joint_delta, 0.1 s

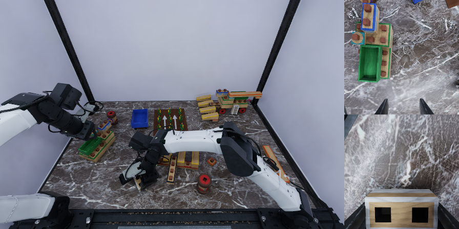R joints 72 143 119 -47 -21 -49, 137 146 25, -23 43 -87, 85 53 3, 63. L joints -17 65 65 -66 0 1, 241 331 201, 40 -11 -91, -27 -96 0, 36. Camera -179 3 660, 76 1 -65, 0 -100 -1

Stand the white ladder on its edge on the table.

R501501480503491493459 L500500500500500500501
